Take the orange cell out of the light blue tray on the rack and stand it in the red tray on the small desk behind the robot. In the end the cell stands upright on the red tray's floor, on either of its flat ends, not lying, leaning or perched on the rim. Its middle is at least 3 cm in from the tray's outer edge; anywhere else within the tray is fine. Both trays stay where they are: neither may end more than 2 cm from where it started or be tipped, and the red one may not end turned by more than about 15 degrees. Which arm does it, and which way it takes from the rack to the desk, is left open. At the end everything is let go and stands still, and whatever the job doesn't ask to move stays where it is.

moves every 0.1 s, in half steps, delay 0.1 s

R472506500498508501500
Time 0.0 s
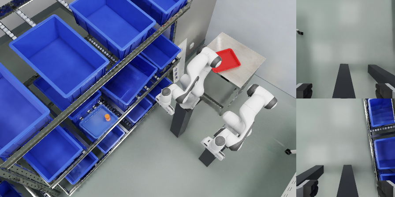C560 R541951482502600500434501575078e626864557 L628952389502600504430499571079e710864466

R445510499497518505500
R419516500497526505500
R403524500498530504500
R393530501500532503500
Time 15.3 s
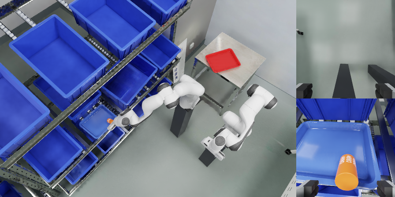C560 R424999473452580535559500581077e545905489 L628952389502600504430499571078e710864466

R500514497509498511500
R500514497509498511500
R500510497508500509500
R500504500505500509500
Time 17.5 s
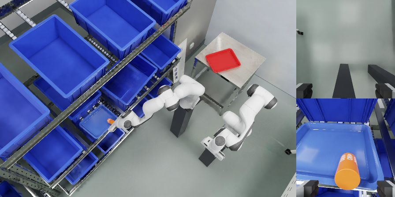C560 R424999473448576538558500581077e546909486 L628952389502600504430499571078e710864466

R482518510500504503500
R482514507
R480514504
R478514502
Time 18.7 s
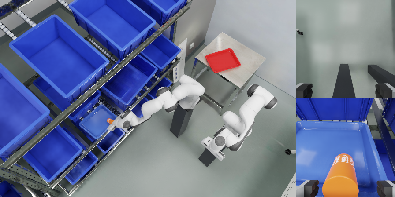C560 R421999477447574541561499579077e543914485 L628952389502600504430499571078e710864466

R477516504
R475518505
R477518506501504502500
R477518506
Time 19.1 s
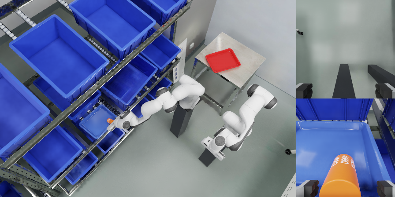C560 R420999479447574542562500579077e542917486 L628952389502600504430499571078e710864466

R477520506
R478516505498506501500
R480512501
R483506499
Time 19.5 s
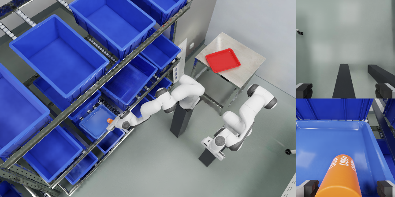C560 R419999480447573543562500578077e541919486 L628952389502600504430499571078e710864466

R486504499
R487502497
R489502499
R492504499
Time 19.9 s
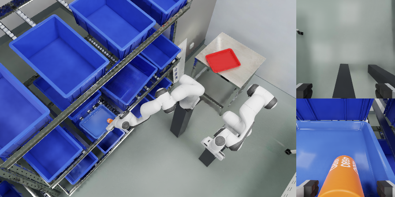C560 R418999480446573543563500578077e541920486 L628952389502600504430499571078e710864466

R494506500
R499506498
R500504497
hold
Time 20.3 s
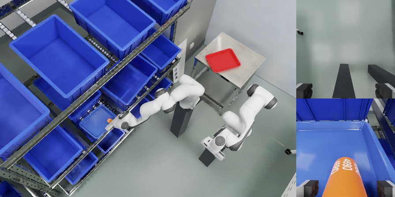C560 R417999480447573544564501577077e540922486 L628952389502600504430499571078e710864466

hold
hold
hold
hold
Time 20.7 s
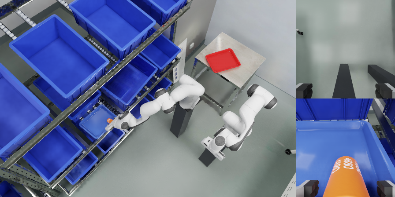C560 R416999479447573544564501577077e540922486 L628952389502600504430499571078e710864466

hold
R503496500
R503496500
R503496500
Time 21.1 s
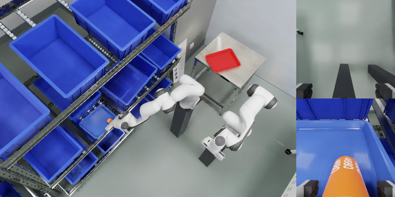C560 R416999479447573543564500577077e540922486 L628952389502600504430499571078e710864466

R503496500
R503496500
hold
hold
R503500503
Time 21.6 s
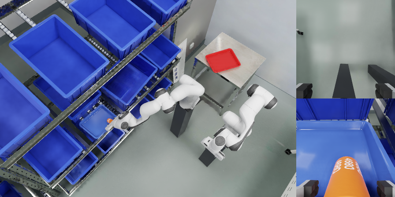C560 R416999479447573543564501577077e540922486 L628952389502600504430499571078e710864466

R503500503
R504502502
R504500502
hold
R504500502502500499460
R503500500502500499460
R503500500500500500460
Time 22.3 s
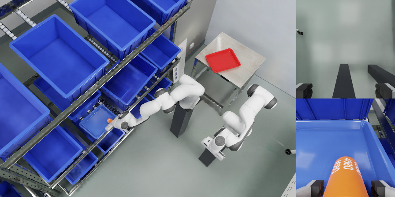C560 R417999480448573543564500577043e540922487 L628952389502600504430499571078e710864466

R502500499500500500460
R500500500501500502460
R500500500501498502460
R502460499500500500490
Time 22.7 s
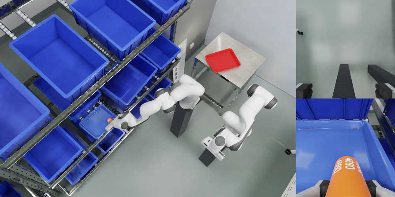C560 R417999480448573543564500577043e540920487 L628952389502600504430499571078e710864466

R503420500
R508378504497500497490
R516352507496500495490
R526342515492502491490
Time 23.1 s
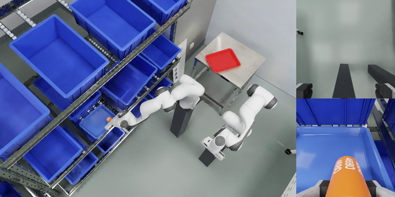C560 R416999479448574543563500577043e541915488 L628952389502600504430499571078e710864466

R534346519490502485490
R545356525485504479490
R549364530481504477490
R553370539474504472490
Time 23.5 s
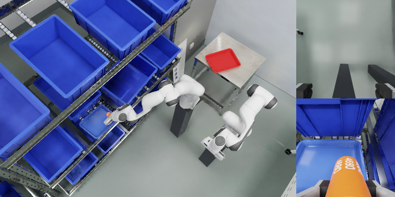C560 R421981482455580539565499576043e548896495 L628952389502600504430499571078e710864466

R557372546471504469490
R541412536478504477490
R523450525487502487490
R509486511495502497490
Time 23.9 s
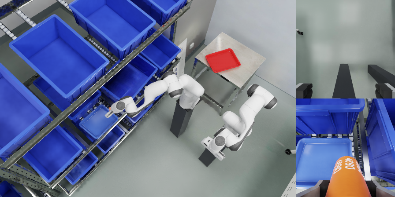C560 R427965487466589530566499575043e552883503 L628952389502600504430499571078e710864466

R500510503
R494516502
R490508503
R485504504
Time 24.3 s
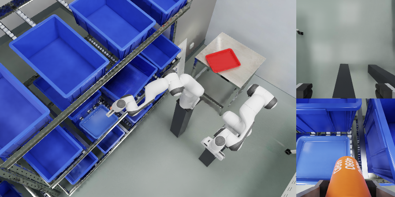C560 R429965487468590529565499576043e554881505 L628952389502600504430499571078e710864466

R484500503
R486500502
R486498499
R487498497
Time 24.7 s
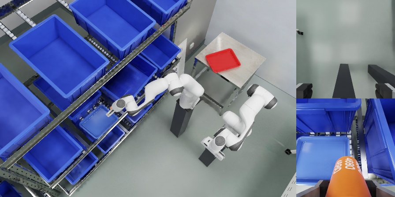C560 R429965488468590529566499575043e553881505 L628952389502600504430499571078e710864466

R492498496
R496500498
R497500500
hold
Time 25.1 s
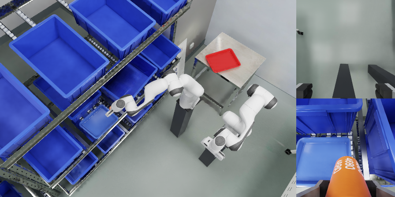C560 R427965488467590529566500575043e553882505 L628952389502600504430499571078e710864466

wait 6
R515488506497500497490
R529478512
R550464526494502492490
R575454539491502489490
